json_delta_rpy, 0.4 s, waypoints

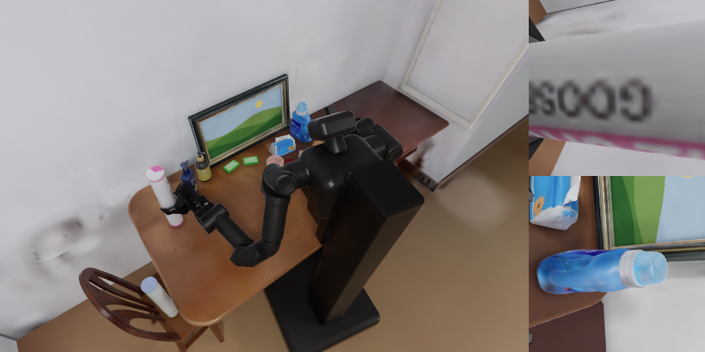R 461 -233 197, 80 11 -59, 14 -99 0, 107. L 313 654 160, 57 78 -27, 81 -59 0, 71. Camera -600 533 1359, 58 -24 -78, -38 -92 0

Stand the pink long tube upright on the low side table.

{"left": {"position": {"x": 0.9, "y": 1.2, "z": 68.8}, "rotation": {"roll": 0.6, "pitch": -0.4, "yaw": 0.0}, "grip": 0.28}}
